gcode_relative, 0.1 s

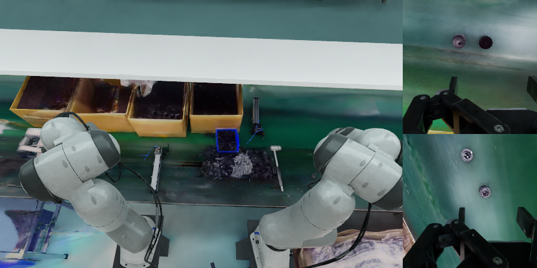R 325 -648 98, -1 0 -100, 97 -25 0, 69. L 347 578 99, 0 0 -100, -13 99 0, 87. Camera -99 29 1182, 48 1 -88, 4 -100 1

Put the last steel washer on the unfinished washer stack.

T1 G91 G1 X-0.5 Y0.0 Z-0.1 A0.0 B0.0 C0.0 S87.4
T2 G91 G1 X0.0 Y0.0 Z0.0 A0.0 B0.0 C0.0 S87.6
